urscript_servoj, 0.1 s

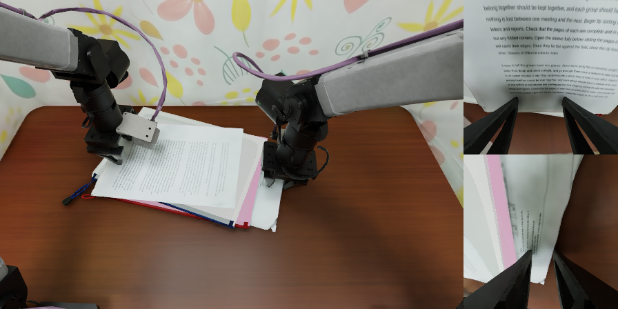R joints 36 116 70 -42 -8 41, 275 -82 16, -6 13 -99, -9 -99 -12, 31. L joints -8 115 71 -46 -1 86, 348 266 25, 0 1 -100, -100 6 0, 63. Camera -13 8 520, 58 2 -81, 3 -100 0
servoj([0.6263, 2.0213, 1.2229, -0.7391, -0.1397, 0.7137]) # right
rq_move(168) # right
servoj([-0.1330, 2.0026, 1.2412, -0.8068, -0.0100, 1.5034]) # left
rq_move(75) # left

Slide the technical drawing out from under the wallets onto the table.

servoj([0.6325, 2.0069, 1.2069, -0.6509, -0.1363, 0.7116]) # right
rq_move(166) # right
servoj([-0.1315, 2.0204, 1.2221, -0.7819, -0.0083, 1.5049]) # left
rq_move(76) # left
